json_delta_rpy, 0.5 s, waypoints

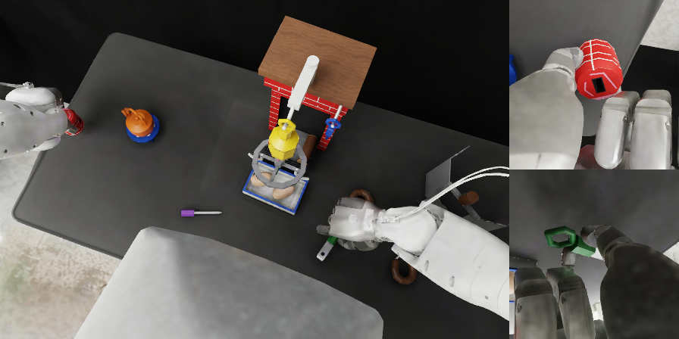R 359 -157 43, -4 2 -100, -35 -94 -1, 16, tips -43 -86 193, -42 -108 193, -22 -77 96, -3 -81 91, 17 -87 82. L 439 546 80, -14 10 -99, 59 81 0, 50, tips -47 74 197, -47 135 197, -17 82 97, 2 84 90, 22 86 82. Camera 197 -12 875, 30 9 -95, 28 -96 0

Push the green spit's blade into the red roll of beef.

{"right": {"position": {"x": 18.2, "y": -41.5, "z": 53.4}, "rotation": {"roll": -13.9, "pitch": 4.6, "yaw": -25.1}, "grip": 0.00, "middle": {"middle_x": -0.1, "middle_y": -0.1, "middle_z": -0.1}, "little": {"little_x": -0.1, "little_y": -0.1, "little_z": -0.1}}, "left": {"position": {"x": -34.1, "y": -103.0, "z": 7.6}, "rotation": {"roll": -16.5, "pitch": 0.4, "yaw": 2.4}, "grip": 0.05, "thumb": {"thumb_x": 0.0, "thumb_y": -0.1, "thumb_z": 0.0}, "index": {"index_x": 0.0, "index_y": 0.1, "index_z": 0.0}}}
